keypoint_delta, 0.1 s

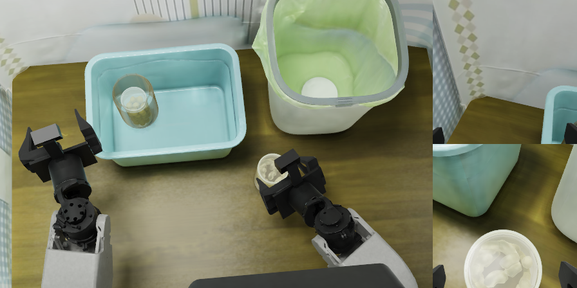R 126 1126 258, -41 64 65, 85 -1 53, 84. L -296 981 313, -35 28 89, 93 1 37, 87. Camera 1273, 0 96 27, 100 0 0

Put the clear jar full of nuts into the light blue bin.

R496516508499504497508503501 L500500500504500502496500498
